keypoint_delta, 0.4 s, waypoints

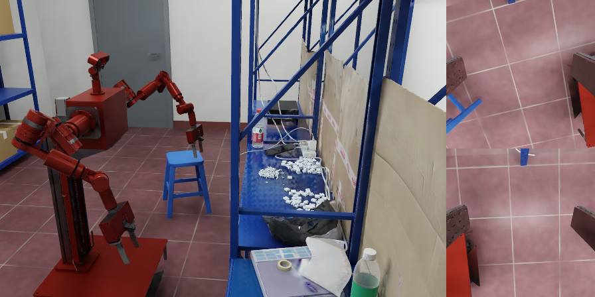R -335 856 1241, 30 95 -6, -15 -2 -99, 94. L -157 901 2383, 15 99 -6, -32 0 -95, 94. Base. Camera 804, 0 34 94, 100 0 0

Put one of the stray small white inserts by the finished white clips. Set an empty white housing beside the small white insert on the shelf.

R500504522487502507492506506 L500500500 B500500500
